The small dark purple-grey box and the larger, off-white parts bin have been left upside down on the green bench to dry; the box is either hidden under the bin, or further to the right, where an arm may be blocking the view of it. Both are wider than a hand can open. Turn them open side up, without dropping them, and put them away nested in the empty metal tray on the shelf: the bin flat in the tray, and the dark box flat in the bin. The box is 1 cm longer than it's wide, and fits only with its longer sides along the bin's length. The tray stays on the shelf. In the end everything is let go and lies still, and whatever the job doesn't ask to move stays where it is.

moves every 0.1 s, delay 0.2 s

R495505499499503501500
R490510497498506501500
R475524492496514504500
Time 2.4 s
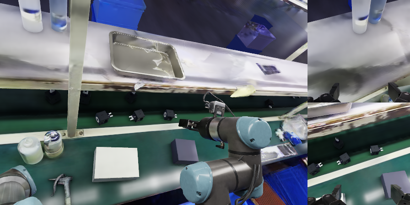C547 R591632341501587550600502496087 L412598353506588546600497492087

R462536488493521505500
R446551483491530508500
R434562480488536509500
R426569477487541510500
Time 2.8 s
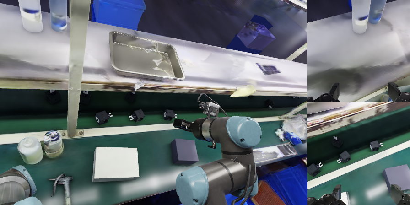C547 R584639340503589545598505483087 L412598353506588546600497492087

R422574475487544511500
R419576474486545511500
R418578474486546511500
R417578473485546511500
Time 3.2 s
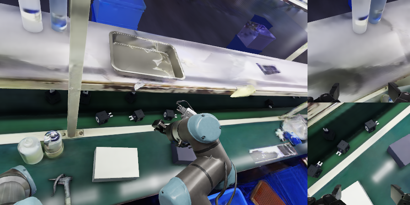C547 R566655335508594533586510451087 L412598353506588546600497492087

R417579473485546511500
R416578473485546511500
R416579473485546511500
R420574474486544510500
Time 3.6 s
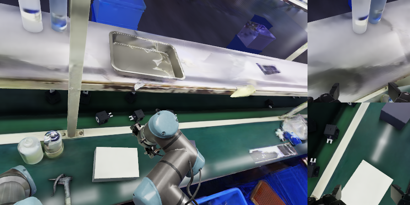C547 R549672330508598520564510424087 L412598353506588546600497492087

R425569476487541510500
R440556480489533508500
R454543485492525506500
R470528490494516504500
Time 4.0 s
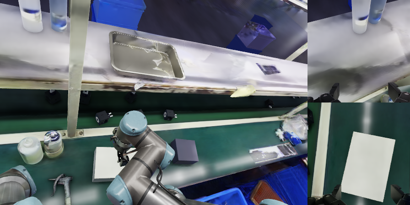C547 R529689324504600506532505405087 L412598353506588546600497492087

R483517494497510502500
R491509497498505501500
R496505498
R498502499
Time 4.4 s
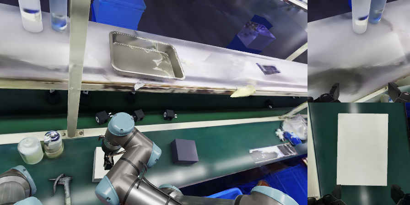C547 R521697322500600501515501401087 L412598353506588546600497492087

R499501499
hold
hold
hold
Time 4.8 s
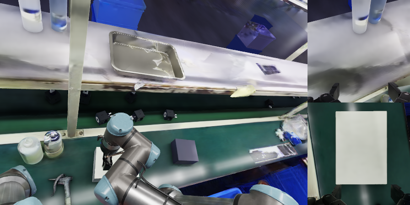C547 R520698321500600500514500401087 L412598353506588546600497492087

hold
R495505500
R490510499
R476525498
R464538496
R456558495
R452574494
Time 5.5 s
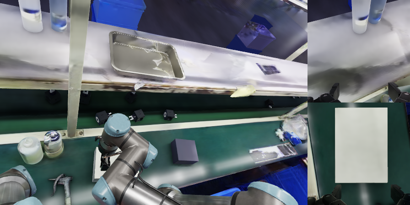C547 R517701321500600500514500401087 L412598353506588546600497492087

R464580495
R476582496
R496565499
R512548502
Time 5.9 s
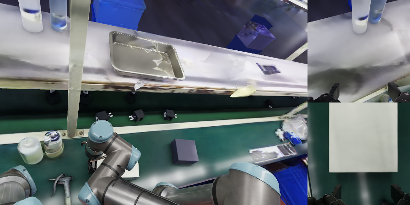C547 R507717320500600500514500401087 L412598353506588546600497492087

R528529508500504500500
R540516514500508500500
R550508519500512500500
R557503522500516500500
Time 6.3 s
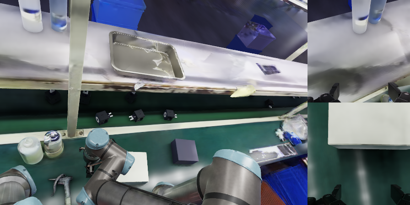C547 R509730321500600500512500401087 L412598353506588546600497492087

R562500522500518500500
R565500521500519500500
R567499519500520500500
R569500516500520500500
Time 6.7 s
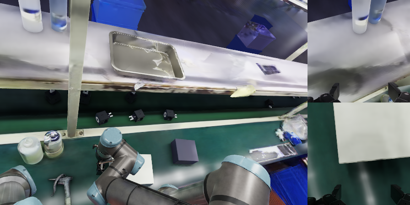C547 R521731325500600500501500400087 L412598353506588546600497492087

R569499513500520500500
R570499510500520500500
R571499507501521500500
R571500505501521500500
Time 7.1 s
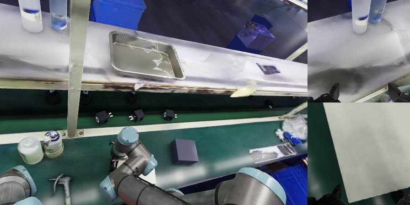C547 R537731329500600500485500401087 L412598353506588546600497492087

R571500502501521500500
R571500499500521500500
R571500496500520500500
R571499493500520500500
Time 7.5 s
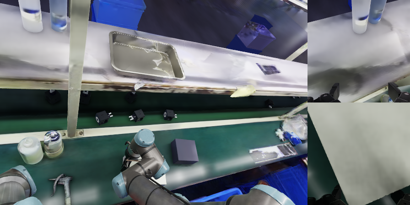C547 R556731330500600500466500406087 L412598353506588546600497492087

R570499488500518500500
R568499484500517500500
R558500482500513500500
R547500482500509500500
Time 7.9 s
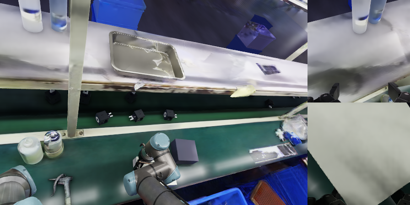C547 R573731328500600500451500413087 L412598353506588546600497492087

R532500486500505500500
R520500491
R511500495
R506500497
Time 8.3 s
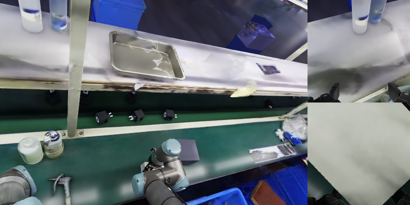C547 R582731324500600500445500416087 L412598353506588546600497492087

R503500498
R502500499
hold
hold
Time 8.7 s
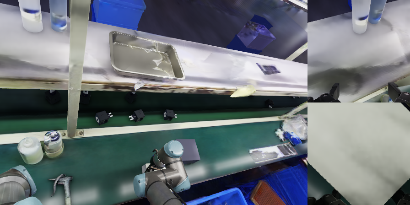C547 R584731323500600500445500417087 L412598353506588546600497492087

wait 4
R501500494
R502500487
R503500481
R504500477
R502493481
R501485487
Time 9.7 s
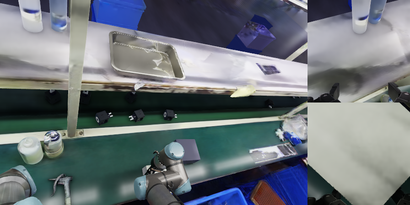C547 R585731321500600500445500417087 L412598353506588546600497492087

R499469494
R498454498
R510446497498507506500
R523444493496513512500
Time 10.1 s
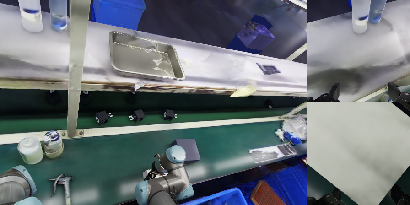C547 R585728317500600500445500417087 L412598353506588546600497492087

R548454484492524522500
R569463478489534531500
R586473472487541537500
R597481469486546541500
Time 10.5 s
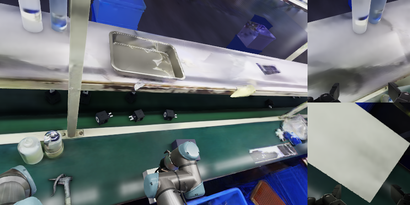C547 R593715314489599496435489425087 L412598353506588546600497492087

R604485468486548543500
R608488467486550544500
R610492467486551545500
R611496467485552545500
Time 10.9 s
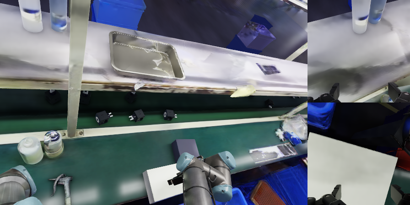C547 R612710307459591493422461452087 L412598353506588546600497492087

R603508470486549543500
R594519472487546540500
R574523478489537532500
R556524484492528525500
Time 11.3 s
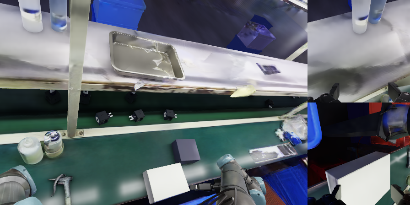C547 R638709300428569507430429491087 L412598353506588546600497492087

R536518490495518516500
R522512495497511510500
R512507498498506505500
R506504499499503503500
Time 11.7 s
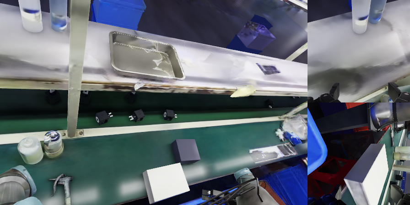C547 R652714295418553523449415512087 L412598353506588546600497492087

R503502500
R502501501
hold
hold
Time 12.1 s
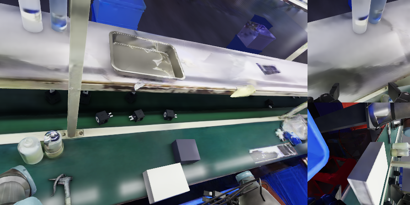C547 R654716294417550525452414515087 L412598353506588546600497492087

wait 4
R497506501501500503500
R495512503503500507500
R490525507505500516500
R486537510507500524500
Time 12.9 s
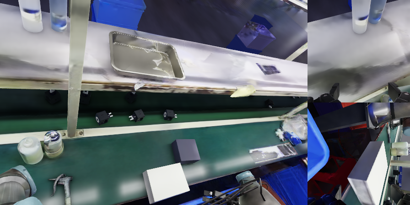C547 R654716295417549526453413515087 L412598353506588546600497492087

R480537512508500527500
R474533513508501527500
R469523512507501524500
R466514512506501520500
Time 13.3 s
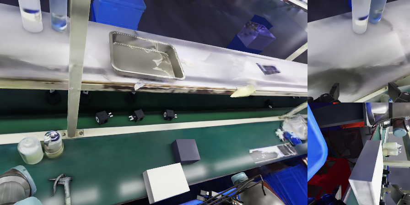C547 R651724297409531528471405509087 L412598353506588546600497492087

R465507511505500517500
R465502510504500515500
R468500509504500512500
R471499508503500511500
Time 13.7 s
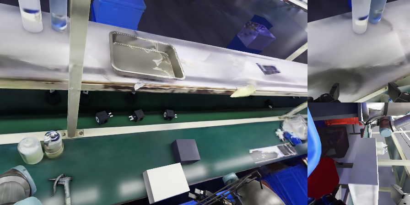C547 R644727300406516530485401505087 L412598353506588546600497492087

R479498506503500509460
R486497504502500508460
R492497502502500506460
R495498501501500504490
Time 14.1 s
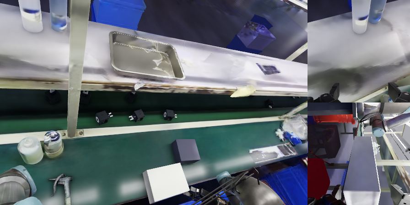C547 R637727302405506530494400502087 L412598353506588546600497492087

R498499500501500502460
R499500500500500501460
R499500500500500500460
R500500500500500500460
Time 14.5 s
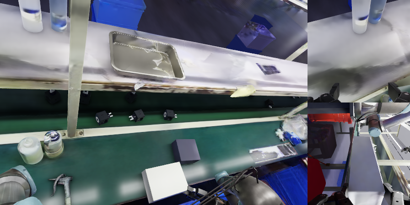C547 R636726302405502530498400500064 L412598353506588546600497492087

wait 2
R498493499
R497486499
R490468503500500496490
R484451508499500492490
R474434518498499481490
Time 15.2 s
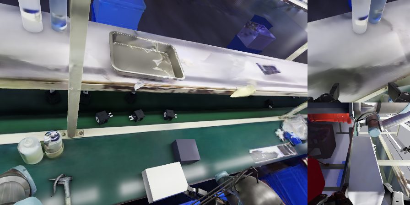C547 R635725302405502530498400500064 L412598353506588546600497492087

R466422527497499471490
R461413533496499462490
R457408536495499455490
R457404535494498450490
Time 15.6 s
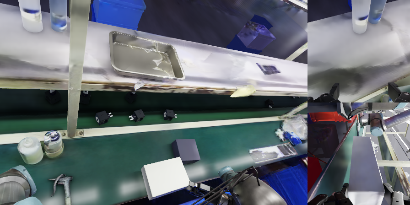C547 R630711306405515529485401502064 L412598353506588546600497492087

R457401532493498446490
R456402527493495441490
R456402524494492436490
R462414518498485436490
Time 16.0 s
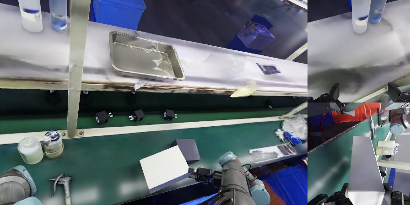C547 R619686316421558522442419508064 L412598353506588546600497492087

R469426515501478437490
R481442512507465446490
R489457509510453454490
R496470507512443465490
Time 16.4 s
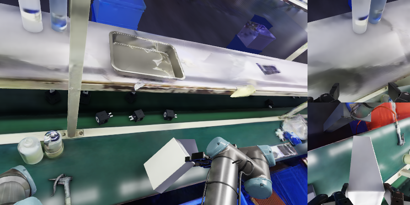C547 R610669320454588510412453501064 L412598353506588546600497492087

R498481504512435474490
R500488503512430481490
R500492502511427487490
R501495501510425491490
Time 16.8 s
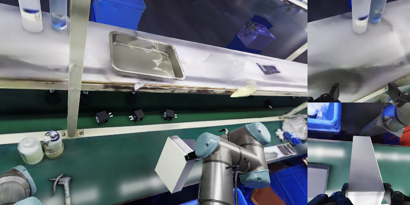C547 R608661321481598504410485458064 L412598353506588546600497492087

R501496501510424493490
R501497501510424495490
R500498501510424497490
R500499500511424499490
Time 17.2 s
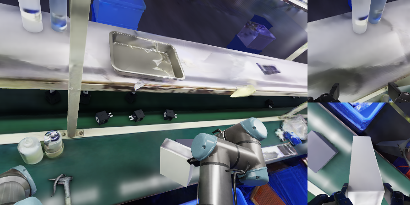C547 R608660322488599503458498409064 L412598353506588546600497492087

R500500500512424500490
R500502500515425504490
R501504499518426506490
R501512498524432514490
